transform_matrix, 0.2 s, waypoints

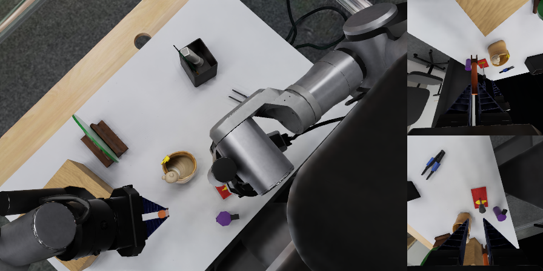R 183 -21 128, 0 0 -100, -92 38 0, 36. L 222 133 178, -33 -43 -84, 78 -62 0, 15. Camera 176 60 995, 11 -12 -99, -74 -68 0
right matrix: -0.382 -0.924 0.002 0.183 -0.924 0.382 0.002 -0.021 -0.002 -0.001 -1.000 0.128; gripper: 0.036
left matrix: 0.523 0.784 -0.334 0.222 0.656 -0.621 -0.429 0.133 -0.544 0.005 -0.839 0.178; gripper: 0.015

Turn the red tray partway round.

right matrix: -0.250 -0.968 0.000 0.160 -0.968 0.250 0.003 -0.025 -0.003 0.001 -1.000 0.134
left matrix: 0.524 0.783 -0.335 0.222 0.654 -0.622 -0.431 0.133 -0.545 0.007 -0.838 0.178; gripper: 0.000
